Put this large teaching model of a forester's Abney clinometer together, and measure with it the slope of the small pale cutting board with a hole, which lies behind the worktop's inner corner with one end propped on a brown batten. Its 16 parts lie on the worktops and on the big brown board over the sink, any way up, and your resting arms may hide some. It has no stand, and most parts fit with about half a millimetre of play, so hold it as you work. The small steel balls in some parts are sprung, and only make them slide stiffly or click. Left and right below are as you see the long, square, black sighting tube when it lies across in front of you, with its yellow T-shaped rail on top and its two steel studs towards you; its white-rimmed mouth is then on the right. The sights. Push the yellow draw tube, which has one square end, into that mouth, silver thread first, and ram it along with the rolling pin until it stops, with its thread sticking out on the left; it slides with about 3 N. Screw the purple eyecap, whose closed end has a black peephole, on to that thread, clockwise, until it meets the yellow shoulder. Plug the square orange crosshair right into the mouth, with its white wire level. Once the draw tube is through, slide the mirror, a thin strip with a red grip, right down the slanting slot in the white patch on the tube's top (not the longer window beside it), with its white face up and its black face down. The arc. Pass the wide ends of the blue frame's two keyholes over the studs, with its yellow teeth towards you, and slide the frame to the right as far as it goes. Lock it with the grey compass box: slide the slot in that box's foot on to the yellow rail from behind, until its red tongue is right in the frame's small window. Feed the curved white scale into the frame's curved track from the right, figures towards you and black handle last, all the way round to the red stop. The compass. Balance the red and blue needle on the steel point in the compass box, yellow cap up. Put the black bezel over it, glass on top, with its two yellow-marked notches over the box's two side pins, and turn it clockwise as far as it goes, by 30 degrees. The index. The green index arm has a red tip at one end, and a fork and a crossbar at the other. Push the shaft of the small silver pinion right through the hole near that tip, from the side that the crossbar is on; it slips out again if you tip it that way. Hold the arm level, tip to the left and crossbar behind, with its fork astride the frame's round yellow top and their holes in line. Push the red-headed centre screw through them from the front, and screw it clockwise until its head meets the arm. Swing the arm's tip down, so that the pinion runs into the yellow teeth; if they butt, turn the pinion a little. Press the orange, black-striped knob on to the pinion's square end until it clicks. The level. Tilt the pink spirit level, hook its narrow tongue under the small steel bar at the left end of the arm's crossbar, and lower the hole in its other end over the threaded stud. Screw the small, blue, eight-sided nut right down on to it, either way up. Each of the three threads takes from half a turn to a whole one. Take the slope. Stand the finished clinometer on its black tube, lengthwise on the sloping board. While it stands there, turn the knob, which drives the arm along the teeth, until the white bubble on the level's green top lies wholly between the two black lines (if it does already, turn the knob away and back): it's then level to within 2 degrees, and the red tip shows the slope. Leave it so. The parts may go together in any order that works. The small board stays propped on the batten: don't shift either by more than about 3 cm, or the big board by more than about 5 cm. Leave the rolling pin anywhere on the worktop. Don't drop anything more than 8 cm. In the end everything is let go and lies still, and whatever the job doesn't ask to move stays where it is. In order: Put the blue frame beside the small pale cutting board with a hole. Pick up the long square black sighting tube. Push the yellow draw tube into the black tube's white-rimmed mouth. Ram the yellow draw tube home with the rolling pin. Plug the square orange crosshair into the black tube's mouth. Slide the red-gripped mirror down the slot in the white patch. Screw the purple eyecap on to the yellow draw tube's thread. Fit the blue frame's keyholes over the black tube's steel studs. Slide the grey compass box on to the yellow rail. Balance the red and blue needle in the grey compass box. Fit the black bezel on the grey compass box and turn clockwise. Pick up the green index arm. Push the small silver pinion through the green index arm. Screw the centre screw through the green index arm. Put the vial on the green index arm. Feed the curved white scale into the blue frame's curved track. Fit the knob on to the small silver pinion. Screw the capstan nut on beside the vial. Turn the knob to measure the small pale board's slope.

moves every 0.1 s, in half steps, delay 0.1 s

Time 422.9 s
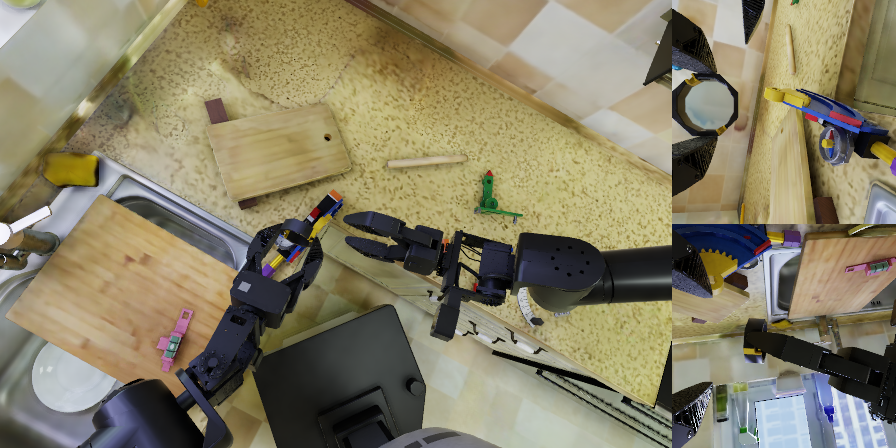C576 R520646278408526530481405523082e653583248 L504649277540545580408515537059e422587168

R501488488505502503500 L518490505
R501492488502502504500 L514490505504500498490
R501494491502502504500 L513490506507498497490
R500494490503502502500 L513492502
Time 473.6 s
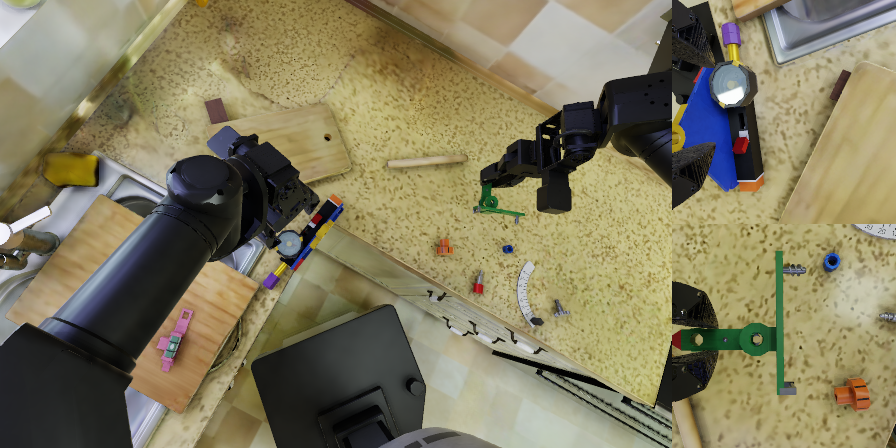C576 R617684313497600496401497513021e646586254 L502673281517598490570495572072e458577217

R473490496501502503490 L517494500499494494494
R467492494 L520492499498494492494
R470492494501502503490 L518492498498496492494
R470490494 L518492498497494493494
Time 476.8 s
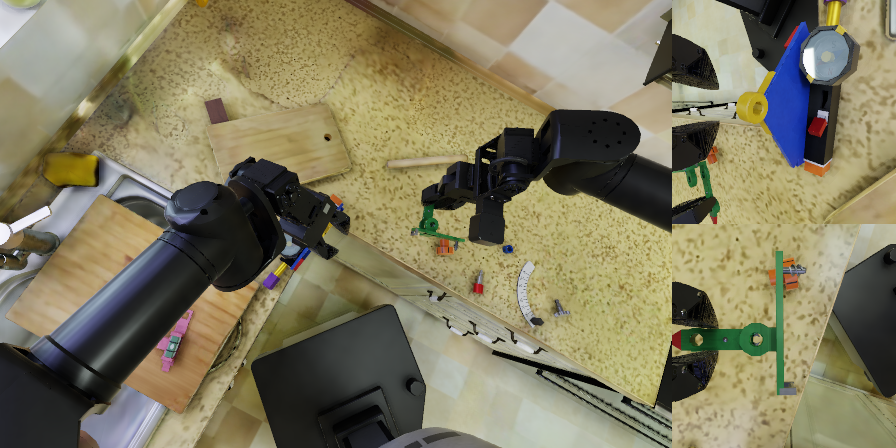C576 R577680298488599496402489519021e647586254 L525665273551585485546488588030e451583213

R475496490501502503490 L513498492496498495500
R470494487 L514498490497496493500
R470492487 L516498491497494493500
R470492487501502503490 L514498490495496494500
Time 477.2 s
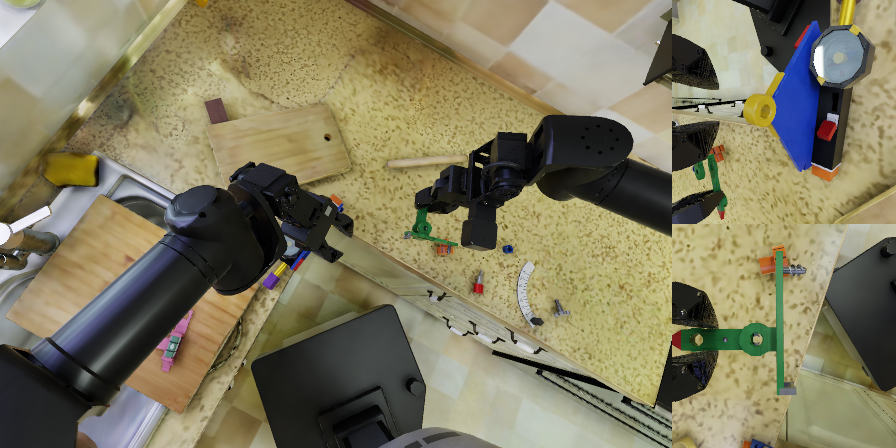C576 R573680295487599496403488520021e646586254 L527665272554583484544488589030e450583212

R470494487 L517496490495496494500
R470494487 L516496491497496493500
R478494492 L509498494
R480494491 L509498494498498496500
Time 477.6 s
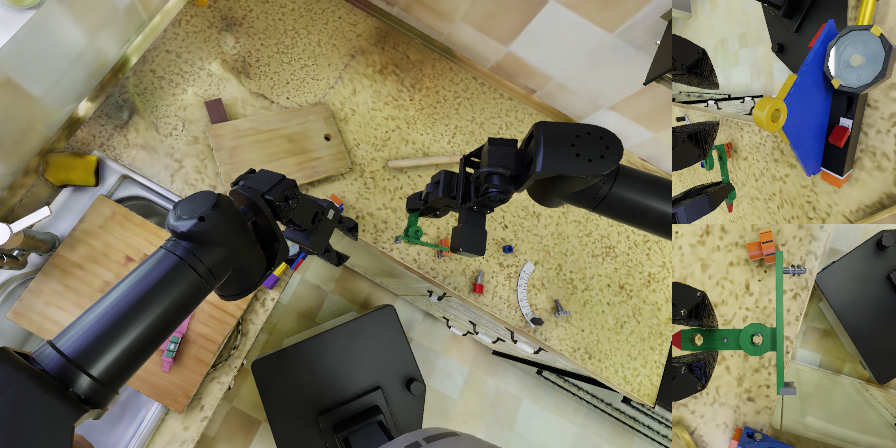C576 R568679293486599497403487520021e645586255 L529664270558580484541489591030e450584212

R478494490501502503490 L513498492496496495500
R470494484e497510501 L517498490496496492500
R470494487 L515498489496496492500
R469494486501502503490 L514496490496494492500
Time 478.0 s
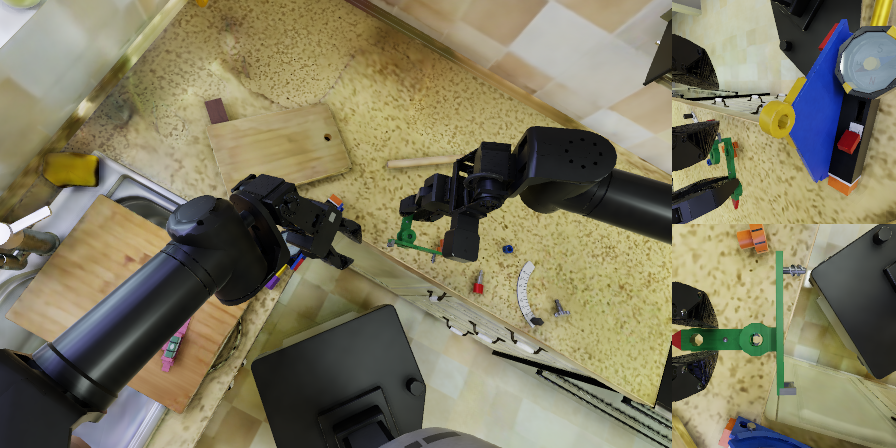C576 R563679291485599497403486521021e644587255 L532664269561577483538490592030e449585211

R471492485 L516496491496494495500
R471492485 L514498490496496495500
R480494491 L512498494
R480494491501502503490 L509498494496498495500
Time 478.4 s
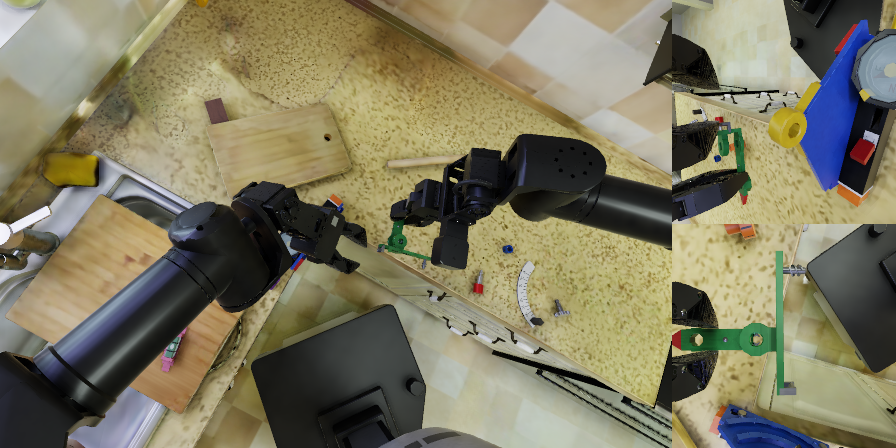C576 R558678288484599497404485522021e643588256 L534663267564575483535491593030e448586210

R479494488 L512496494497496493500
R474494485 L513496492497496493500
R476494489 L513498492496496495500
R480494491501502503490 L512498494496496495500
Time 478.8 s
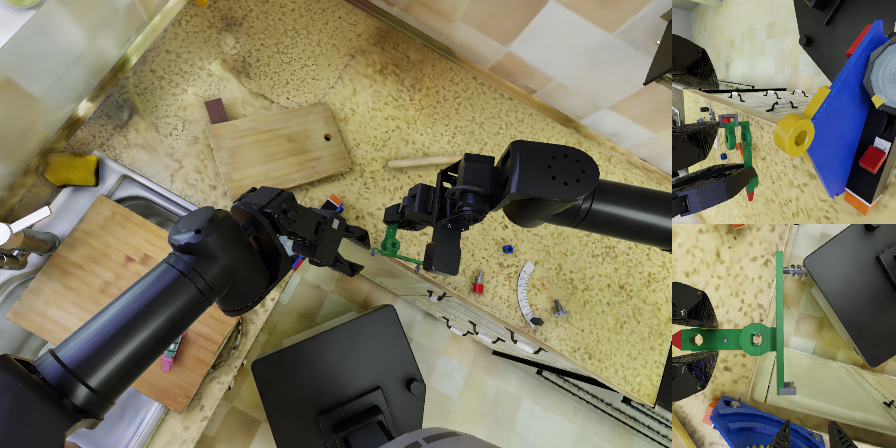C576 R554678286483599497404484523021e642588257 L536663266567572483532491594030e447587209

R482494490 L509498494
R482494490 L508498496498498496500
R483494493 L511496495
R485494494 L508498496498498496500
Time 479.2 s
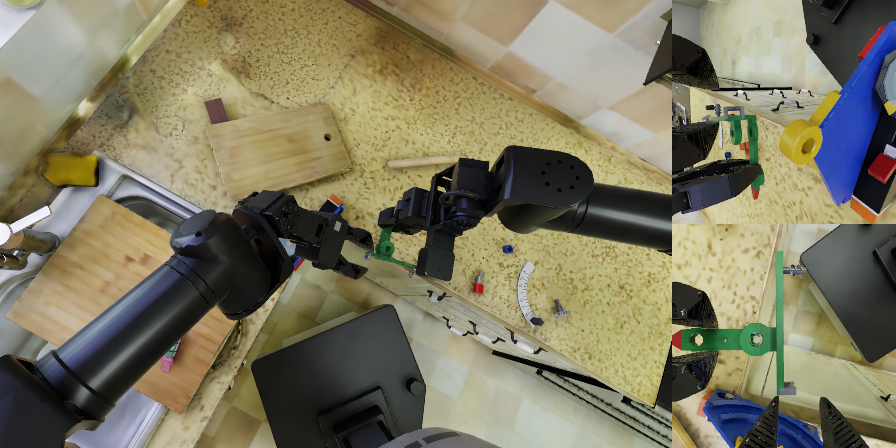C576 R551677284482598498404483524021e640588258 L538662264569570483531492595030e447587209

R487494494 L508498496
R489494495 L504500498
R491496496 L507498497499498497500
R491496496501502503490 L507498497
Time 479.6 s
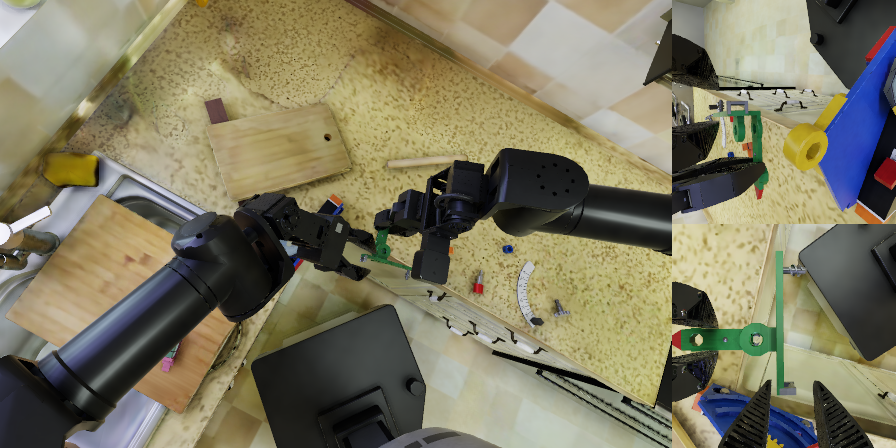C576 R549677283482598498404483524021e639588258 L539662264571569483530493595030e446588209

R491496496 L505498496498498496500
R491496496 L504498498
R492494497 L504500498
R491494496 L506498499
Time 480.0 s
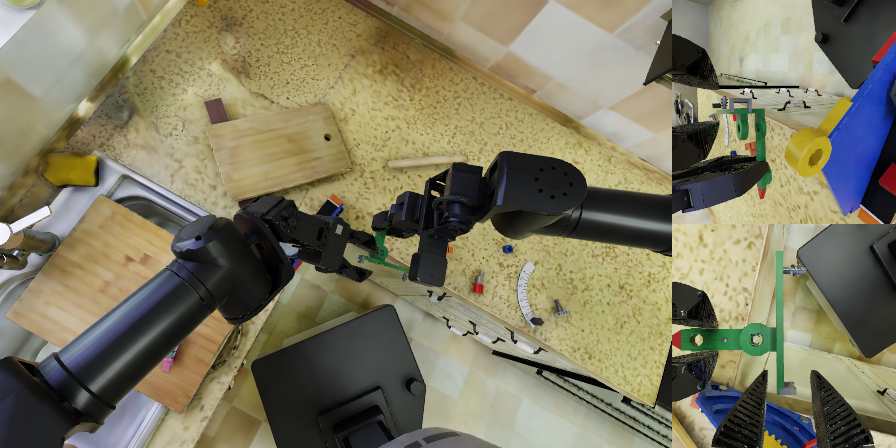C576 R548677282481598498405482525021e639589258 L540662263572568483528493596030e446588208

R492494497 L507498497498498499500
R492496497 L505498496
R491496496 L504498498499498497500
R491496496 L503498499
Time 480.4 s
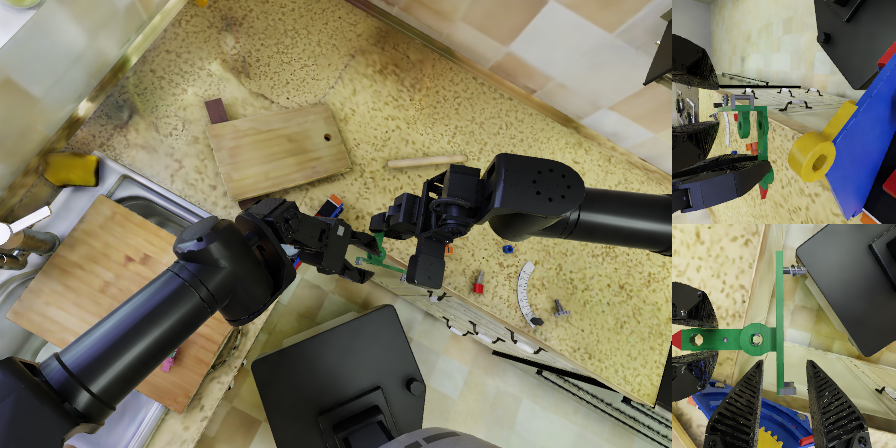C576 R547676281481598498405482525021e638589259 L540662263572567484528494596030e446588208

R491494496 L504498498499498497500
R492494497 L507498497
R492496497 L506498499
R496496499 L504498498
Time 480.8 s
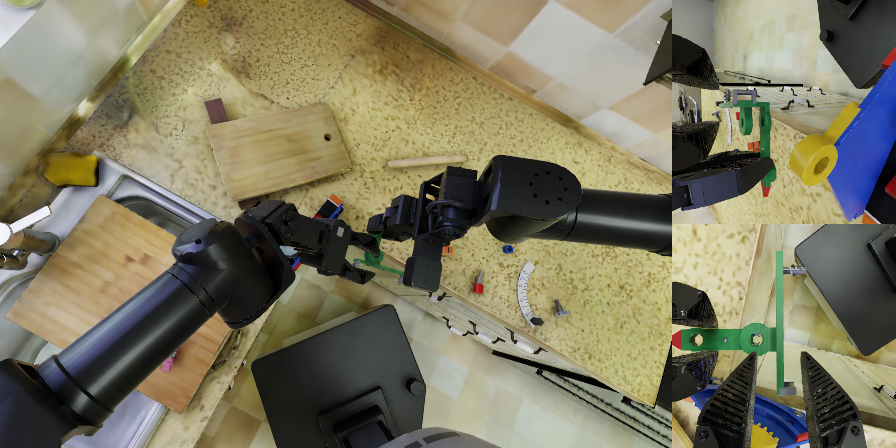C576 R545676280481598498405482525021e638589259 L541661262573566484527494596030e445588208

R497496501 L503500499
R499496502
R499496502
R499496502
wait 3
L512510496498500499493
L525520493498500496493
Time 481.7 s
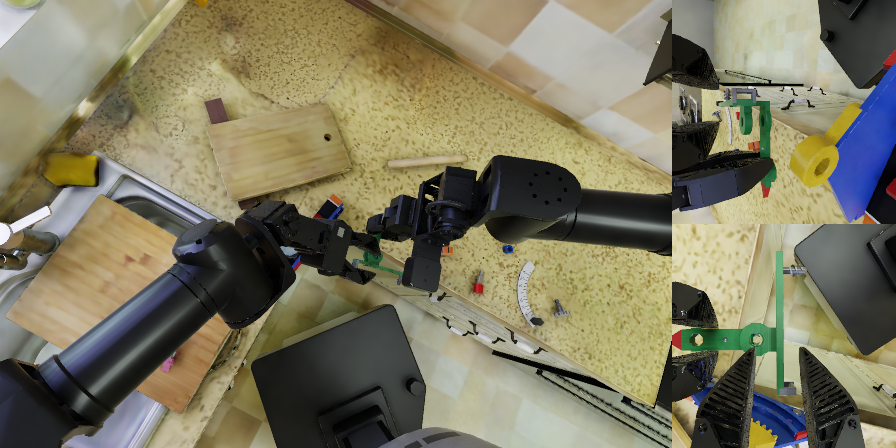C576 R545676280481598498405482525021e637589259 L541662262573566484526494596030e446589208

L531526490498500496495
L526524491
L520522492
L515518493
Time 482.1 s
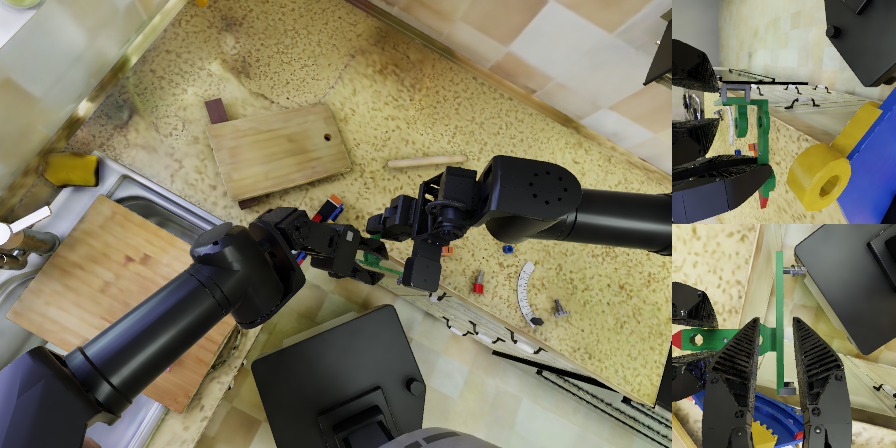C576 R545676280481598498405482525021e637589259 L547665261575564484526494596025e448592209

L511516495
L508514496
L509514494
L509514494
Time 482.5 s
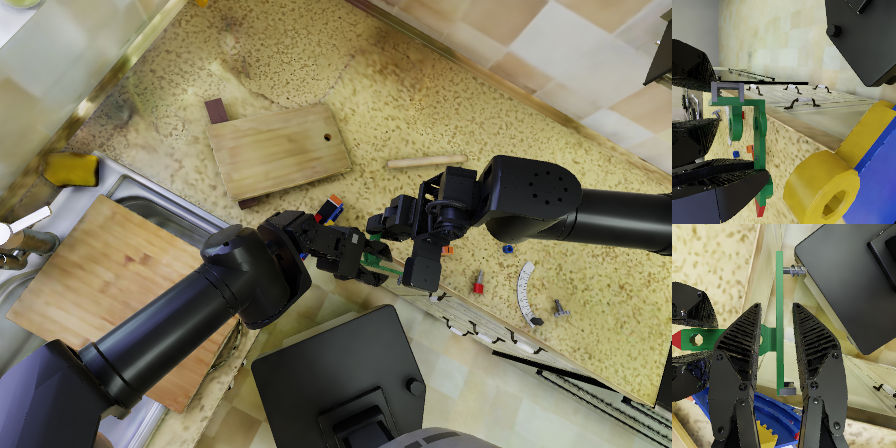C576 R545676280481598498405482525021e637589259 L549668261575564484526494596025e449593210

L509512494
L508510496
L504508498500500500475
L501506498500500500475
